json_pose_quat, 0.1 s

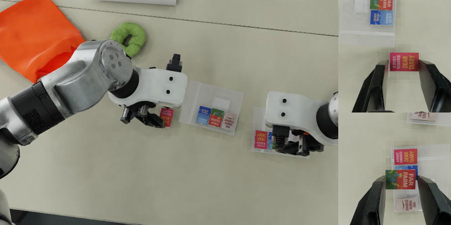R 303 -152 51, -5 40 -91, 100 4 -3, 31. L 304 42 47, -1 -51 -86, -100 1 1, 31. Camera 65 -17 689, 36 8 -93, 22 -98 0
{"right": {"position": [0.303, -0.152, 0.051], "rotation": [0.160, -0.679, -0.704, -0.132], "gripper": 0.031}, "left": {"position": [0.304, 0.042, 0.047], "rotation": [0.192, 0.681, -0.683, 0.185], "gripper": 0.031}}

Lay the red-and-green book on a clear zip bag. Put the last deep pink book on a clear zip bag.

{"right": {"position": [0.309, -0.164, 0.047], "rotation": [0.168, -0.665, -0.716, -0.135], "gripper": 0.020}, "left": {"position": [0.321, 0.020, 0.046], "rotation": [0.189, 0.671, -0.692, 0.188], "gripper": 0.020}}
